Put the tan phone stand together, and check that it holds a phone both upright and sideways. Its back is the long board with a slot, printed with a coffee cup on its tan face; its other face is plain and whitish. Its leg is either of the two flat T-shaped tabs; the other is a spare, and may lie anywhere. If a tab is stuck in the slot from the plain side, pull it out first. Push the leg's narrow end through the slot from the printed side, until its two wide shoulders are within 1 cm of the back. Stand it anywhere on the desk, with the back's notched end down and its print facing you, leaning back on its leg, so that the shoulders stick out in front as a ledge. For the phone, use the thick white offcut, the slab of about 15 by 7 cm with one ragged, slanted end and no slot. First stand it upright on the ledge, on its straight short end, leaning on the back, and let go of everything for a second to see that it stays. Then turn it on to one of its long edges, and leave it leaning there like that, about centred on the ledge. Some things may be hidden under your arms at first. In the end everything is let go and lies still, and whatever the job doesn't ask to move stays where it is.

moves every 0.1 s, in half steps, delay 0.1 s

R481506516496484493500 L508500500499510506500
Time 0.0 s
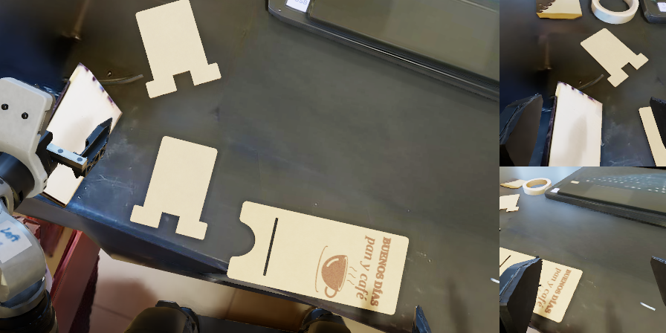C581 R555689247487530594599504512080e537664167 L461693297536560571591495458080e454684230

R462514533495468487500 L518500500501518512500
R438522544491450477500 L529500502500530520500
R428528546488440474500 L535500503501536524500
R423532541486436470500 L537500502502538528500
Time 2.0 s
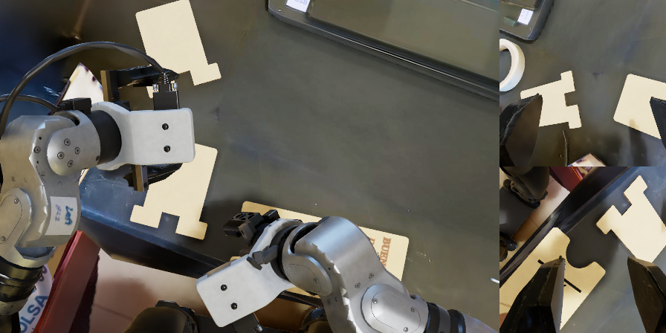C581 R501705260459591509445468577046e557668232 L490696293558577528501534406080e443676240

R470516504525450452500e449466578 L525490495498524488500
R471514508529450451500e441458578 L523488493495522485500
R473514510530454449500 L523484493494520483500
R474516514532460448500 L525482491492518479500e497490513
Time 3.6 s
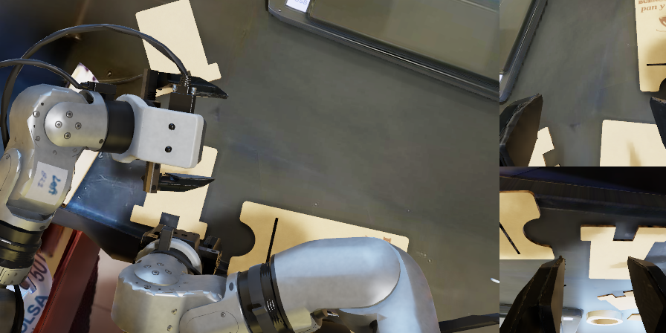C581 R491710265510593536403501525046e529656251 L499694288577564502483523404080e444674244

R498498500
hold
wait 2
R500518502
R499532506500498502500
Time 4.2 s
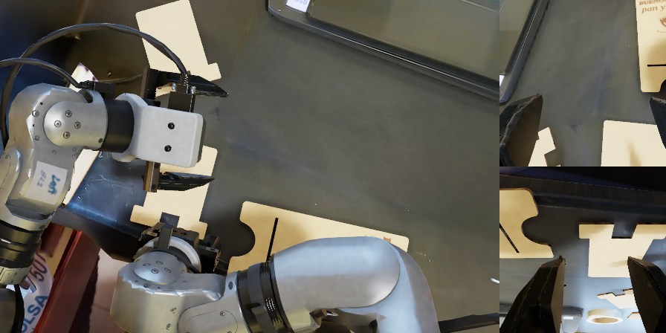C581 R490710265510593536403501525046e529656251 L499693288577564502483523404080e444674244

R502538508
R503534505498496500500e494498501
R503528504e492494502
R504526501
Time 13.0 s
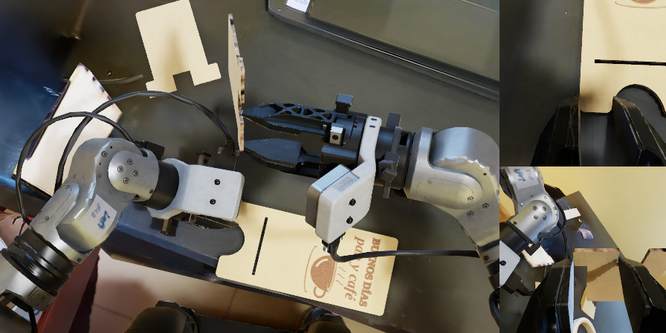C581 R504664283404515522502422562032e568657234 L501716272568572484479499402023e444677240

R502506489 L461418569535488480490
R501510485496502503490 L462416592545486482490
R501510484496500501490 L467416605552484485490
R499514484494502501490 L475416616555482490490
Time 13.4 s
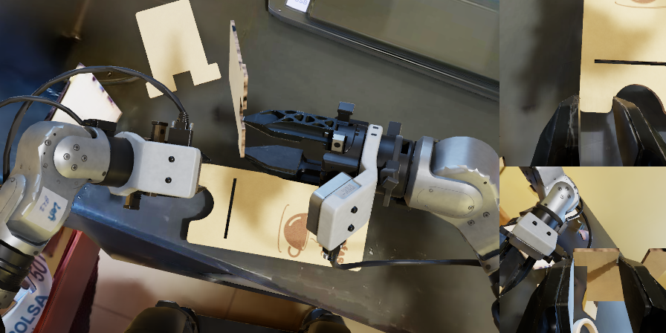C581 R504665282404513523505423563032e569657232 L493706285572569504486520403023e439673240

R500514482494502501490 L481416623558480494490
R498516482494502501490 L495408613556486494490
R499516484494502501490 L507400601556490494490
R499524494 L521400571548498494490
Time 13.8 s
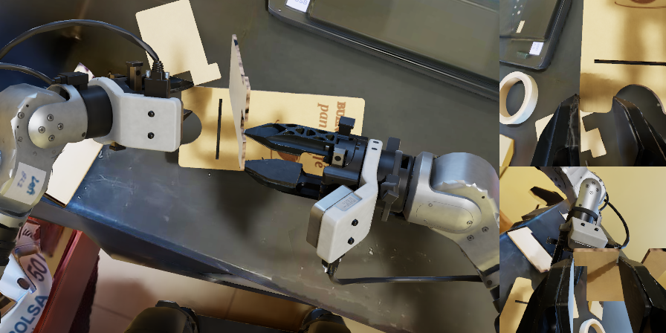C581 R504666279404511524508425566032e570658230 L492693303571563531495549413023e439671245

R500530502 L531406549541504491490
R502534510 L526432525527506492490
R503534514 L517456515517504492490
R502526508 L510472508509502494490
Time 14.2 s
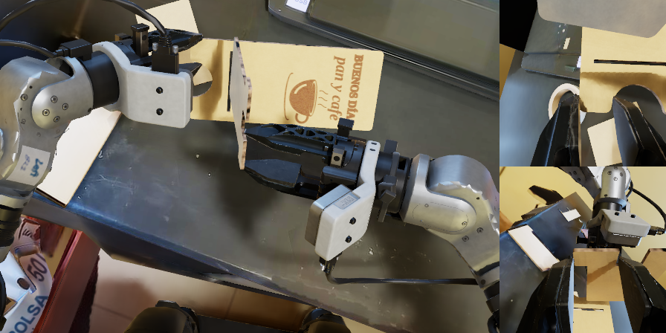C581 R504670281404511525509426567032e568660230 L494685308572557539494561421023e441669248

R500516502 L508472509509502494490
R499510494 L508472509509502494490
R497508495 L508472509509502494490
R497508495 L506478507505500495490
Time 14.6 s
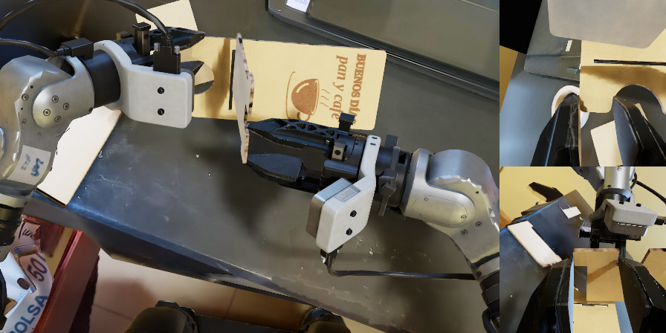C581 R504671282404511526509426567032e567660231 L495683309573556539494563422023e441669249

R497508495 L503486504
R497506495 L502492502
R497504496
hold
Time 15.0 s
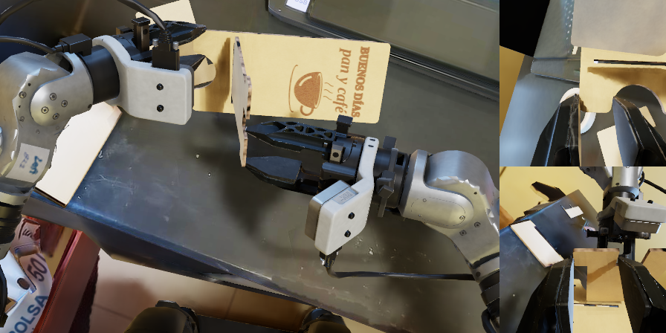C581 R504672281404512525508426567032e567660231 L495682309574554540495564423023e441668249

hold
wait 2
R498504502
R498510502498500502490
R501512506
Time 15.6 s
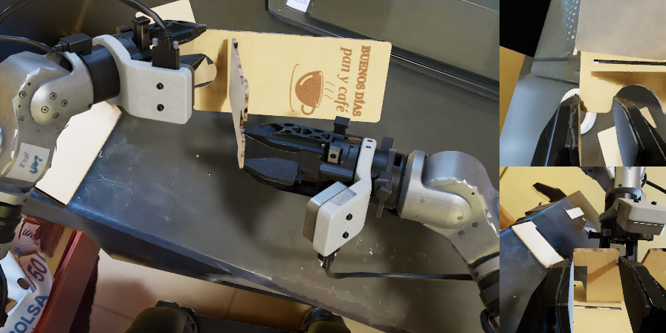C581 R503672281404512524508426567032e567661231 L496681309574554540495564423023e441668249

R504512507
R504512507
R502510508
R501508506
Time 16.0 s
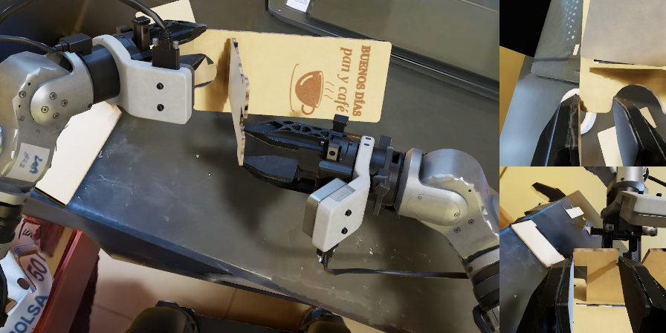C581 R503674282404511524508427567032e565662232 L496681309574554540495564423023e441668249

R500508502
R502508500
R504508497
R505508497
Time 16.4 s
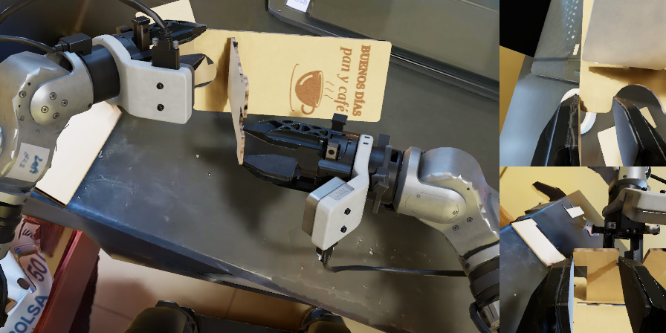C581 R503675282403511524508426567032e565662232 L496681309574554540495564423023e441668249

R507510496
R509510496
R511512496
R506512499499502496490
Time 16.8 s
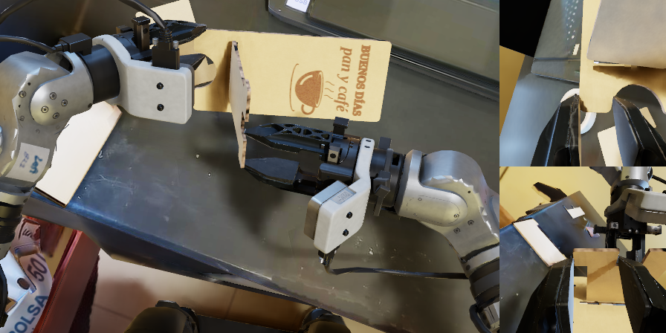C581 R504676281403511523508426567032e565663232 L496681309574554540495564423023e441668249

R502510500498504492490
R496512501498508490490
R492514500496510489490
R492514500496508491490
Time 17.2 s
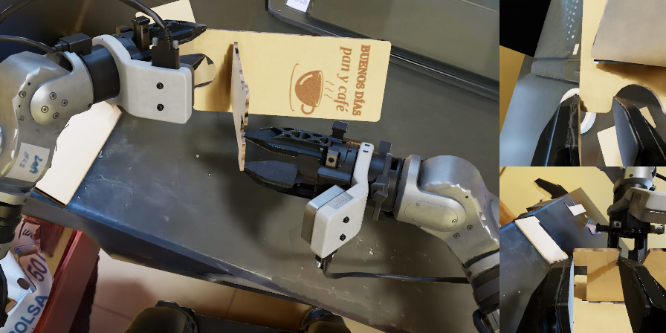C581 R503676281404513526508425566032e566662231 L495682309574554540495563423023e441668249

R492516502496508491490
R495516503496510489490
R498516511490508490490
R503514516486506493490
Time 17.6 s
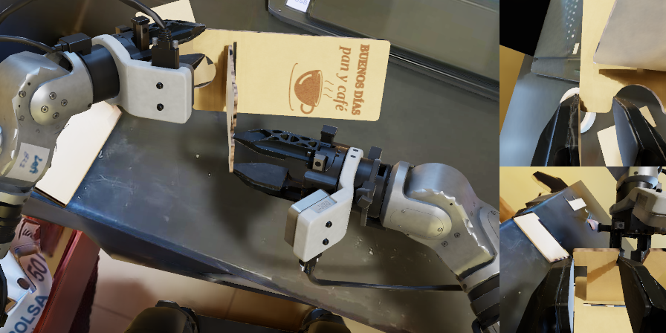C581 R501677281406517529507425566032e567662230 L495682309574554540495564423023e441668249

R506516517485504495490
R500500500500500500490
R500500500500500500490
hold
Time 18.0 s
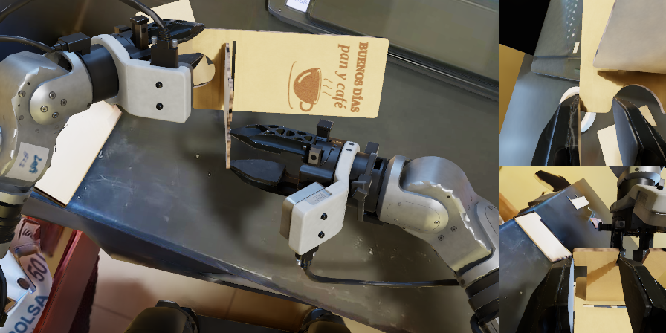C581 R500677281406518528506427568032e567662231 L495682309574554540495564423023e441668249

R502502502
R503502504
R503502504
R504498499
R504494497
R503492493
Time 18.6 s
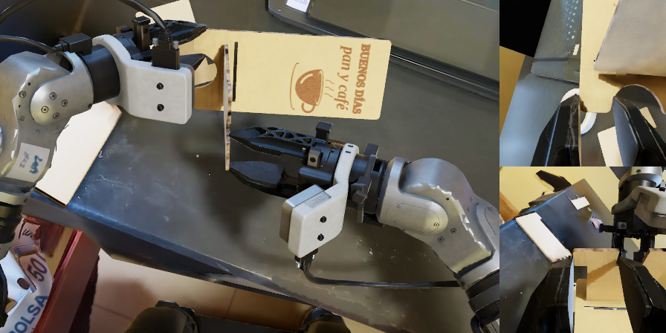C581 R500676281406519527505427568032e567661230 L496681309574554540495564423023e441668249

R501490494 L496502501
R501490496 L496504503
R502492500 L496502503
R502494502 L496502503
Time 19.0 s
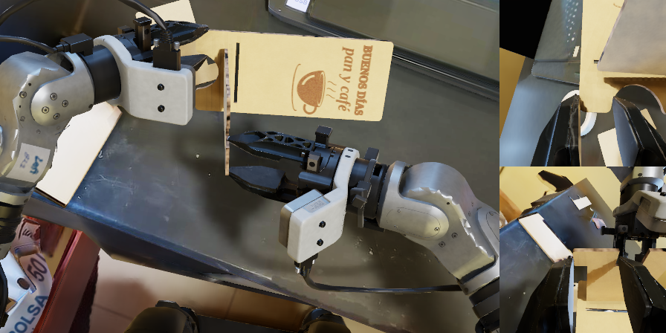C581 R500676280406520527504427568032e568661230 L496681309574554540495564423023e441669249

R502496502 L496502501
R502496502 L496502501
R504496501 L496502501
R502496502
hold
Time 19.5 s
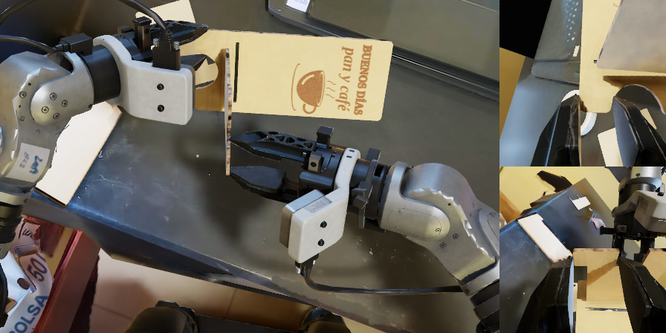C581 R501675280406519528505427568032e568661229 L496681309574554540495564423023e441668249

hold
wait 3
R504496501501496504490
R510492500504492507490
R512490499504488509490
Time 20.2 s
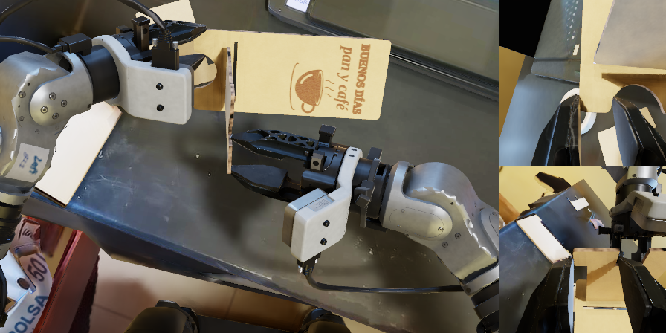C581 R502675280405517526506427569032e568661230 L495681309574554540495564423023e441668249

R512488499504488511490
R515488501504488511490
R515488501504488509490
R511494504505492505490
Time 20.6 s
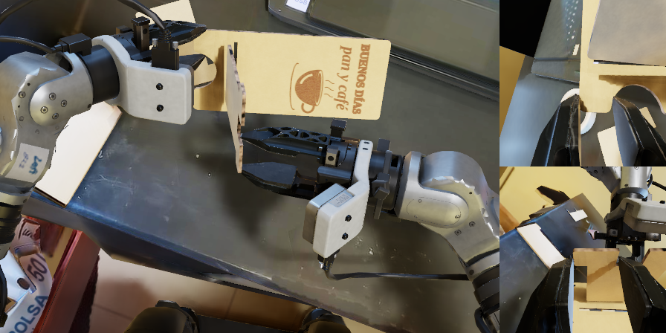C581 R504673280403510520506426567032e566662232 L495681309574554540495564423023e441668249

R505502505
R501508506
R499508506
R499508504
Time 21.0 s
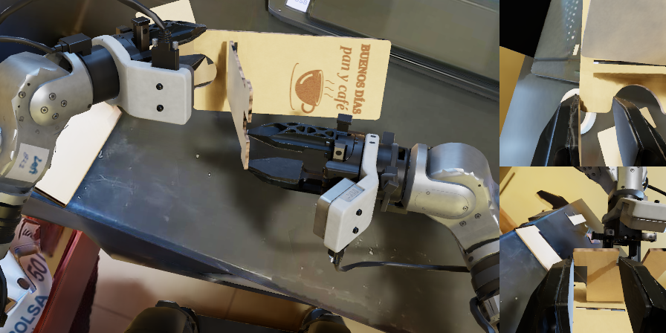C581 R504674281402509519506426567032e564662233 L495681309574554540495564423023e441668249

R498506500
R500506498
R499508496
R501510494
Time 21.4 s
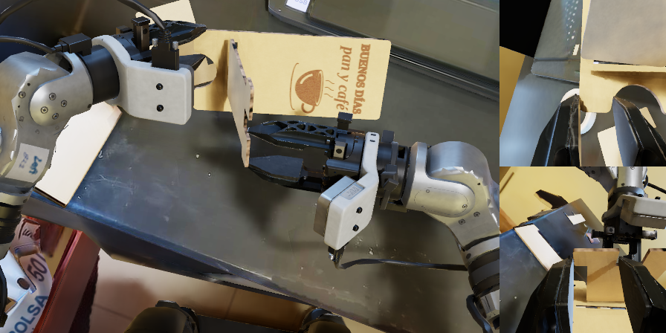C581 R505674282402508519507426567032e563663234 L495681309574554540495564423023e441668249

R503510493
R505512493
R507514492
R503514493499500496490
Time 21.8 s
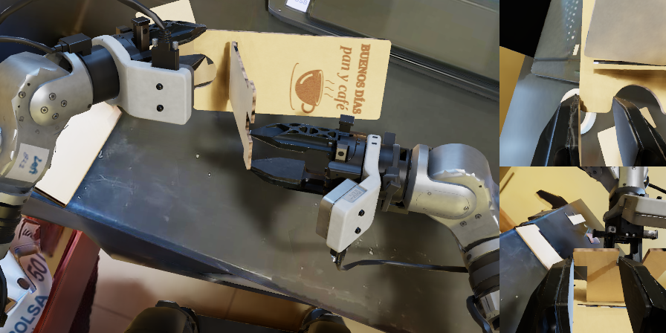C581 R505675281402508519507425566032e564663233 L495681309574554540495564423023e441668249

R497512495499502494490
R491512496500504490490
R485512495499506488490
R487512495500504490490
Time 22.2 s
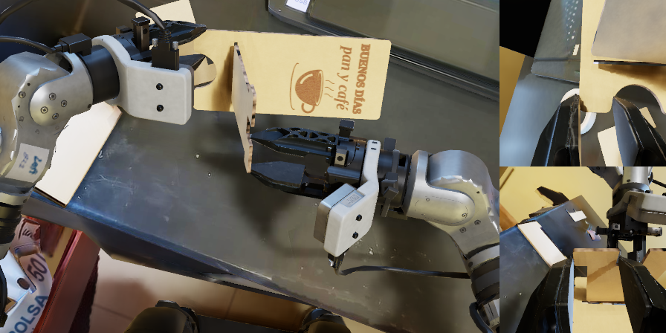C581 R504676280403511522506426567032e565663232 L495681309574554540495564423023e441668249

R487512497498504490490
R488512501498506490490
R491510506494504491490
R496508509491502494490
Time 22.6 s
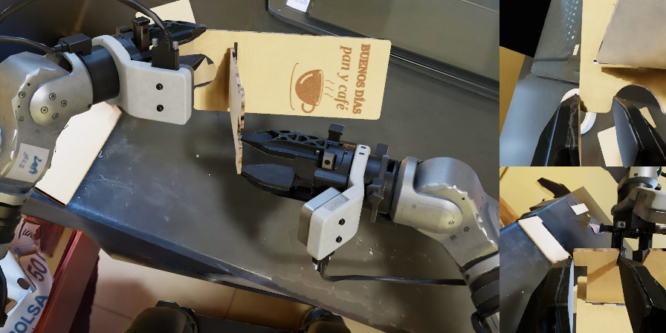C581 R503677280404515525506426567032e566663231 L495681309574554540495564423023e441668249

R499508513489500494490
R499506516487502497490
R502508518485502497490
R502508520485502497490 L504500499
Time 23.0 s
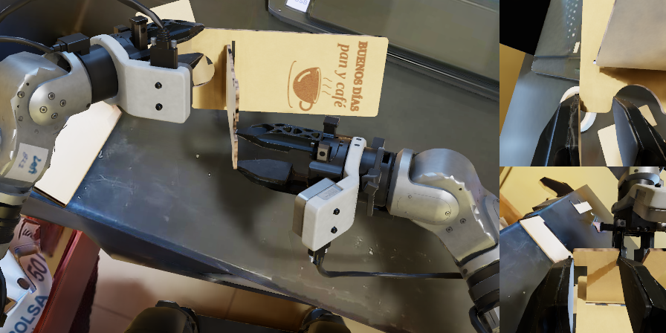C581 R502676282404517523504430571032e565662232 L495682310573554541496564423023e441668249

R504510520487502497490 L505500497
R505512515491502496490 L505498497
R504510511493504497490 L507496496
R500500500500500500490 L507498496
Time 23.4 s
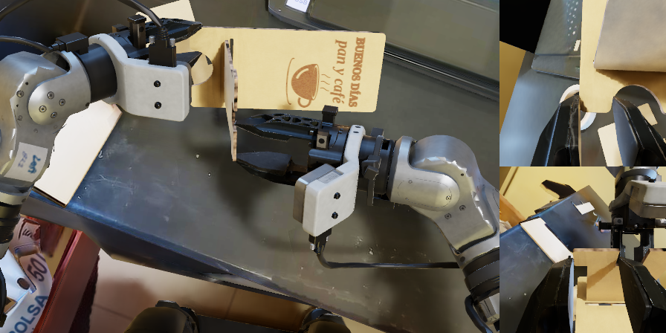C581 R502676283404518521504432574032e564662234 L494682310573555541496564423023e441668249

L507496496
L505496497
R502506502
R503506504
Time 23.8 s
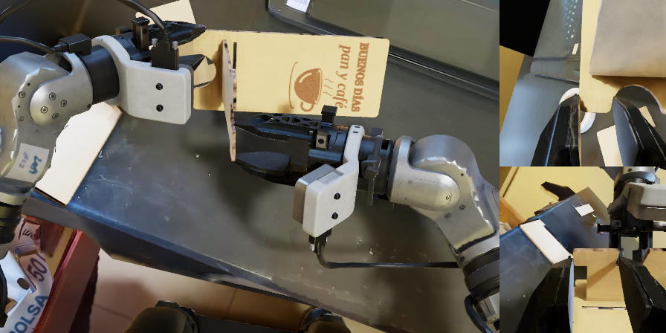C581 R502676283404517521504432573032e564661234 L495682309574554540495563423023e441669249

R503506504
R502502500
R501498496
R500494492
R500494490 L496502503
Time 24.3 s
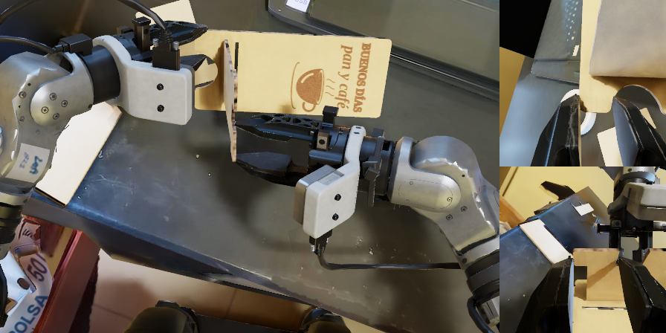C581 R502675283404518521504432573032e565661233 L496681309574554540495564423023e441669249

R500496492 L495502503
R499496494 L495502503
R497496496 L495502505
R497496496 L495502505
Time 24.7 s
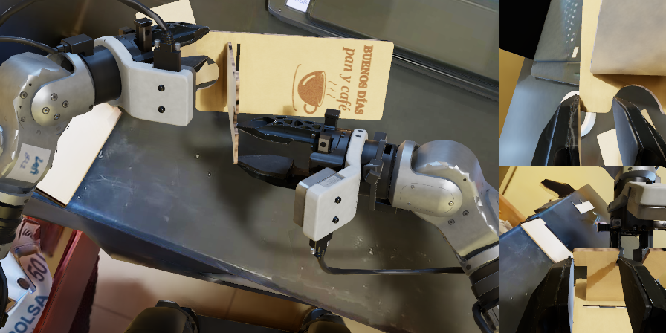C581 R502675282404519522504433574032e566661233 L496681309575554539495564423023e441669249

R497496496 L495502503
R497496495 L496502503
R497496495 L496502503
R499496496
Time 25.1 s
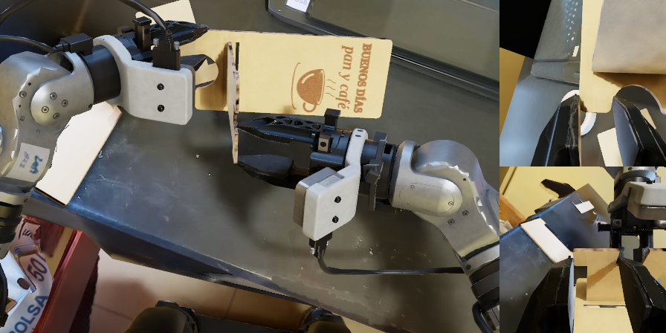C581 R502675282404519522504433574032e566661233 L496681309574554540495564423023e441668249

hold
hold
hold
hold
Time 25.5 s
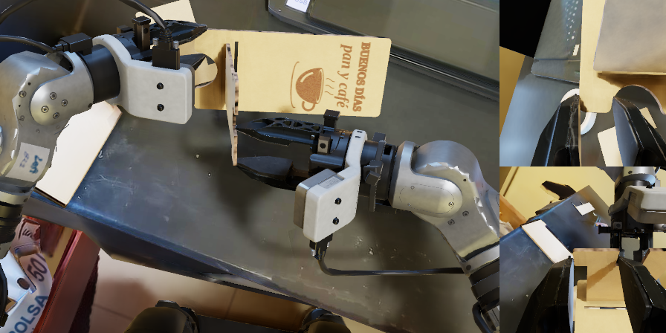C581 R502675282404518521504433574032e566661233 L496681309574554540495564423023e441668249

hold
R505498497508496507490
R511496496517490511490
R515496495522488516490
R515496495521488514490
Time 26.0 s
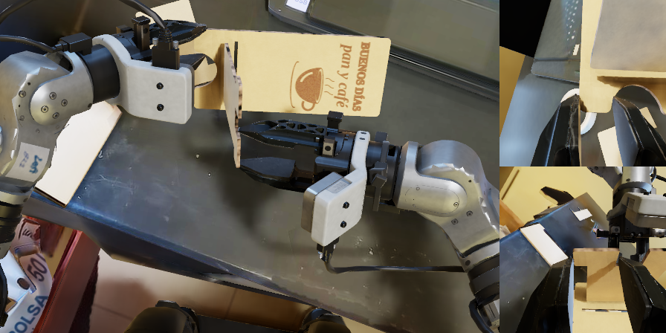C581 R503674281402511518504428570032e564662233 L496681309574554540495564423023e441668249

R510498500514494509490
R505500505507498505490
R500506508
R498506511
